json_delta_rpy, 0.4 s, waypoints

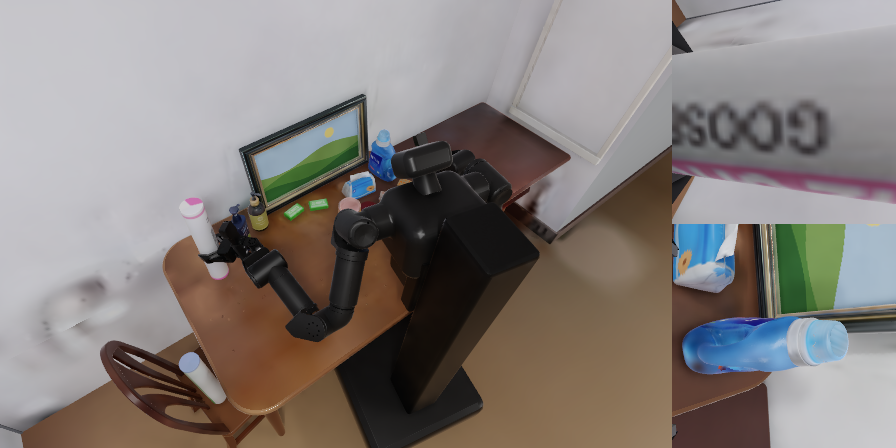R 461 -233 197, 80 11 -59, 14 -99 0, 107. L 313 654 226, 57 78 -26, 81 -59 0, 71. Camera -600 533 1359, 58 -24 -78, -38 -92 0

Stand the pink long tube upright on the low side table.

{"right": {"position": {"x": -2.1, "y": 5.5, "z": 9.2}, "rotation": {"roll": 0.3, "pitch": -0.8, "yaw": 1.1}}, "left": {"position": {"x": 6.5, "y": -85.0, "z": 29.7}, "rotation": {"roll": 0.0, "pitch": 0.0, "yaw": -16.8}, "grip": 0.28}}
